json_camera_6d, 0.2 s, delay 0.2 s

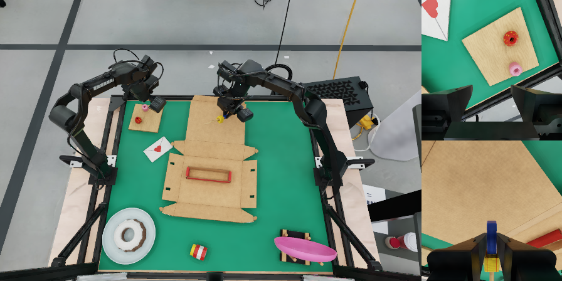R 66 -105 1029, -32 61 72, 63 71 -33, 11. L -264 -156 1062, 8 31 95, -83 -51 24, 61. Camera 1012, -1 -40 -91
{"right": {"position": [0.066, -0.105, 1.029], "rotation": [0.711, -0.350, 0.610, 0.628, 0.707, -0.326], "gripper": 0.011}, "left": {"position": [-0.264, -0.156, 1.062], "rotation": [-0.555, 0.802, -0.220, -0.828, -0.508, 0.239], "gripper": 0.061}}

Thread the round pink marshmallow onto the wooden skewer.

{"right": {"position": [0.066, -0.105, 1.029], "rotation": [0.711, -0.350, 0.610, 0.627, 0.707, -0.326], "gripper": 0.000}, "left": {"position": [-0.283, -0.165, 1.074], "rotation": [-0.543, 0.797, -0.264, -0.838, -0.496, 0.227], "gripper": 0.062}}
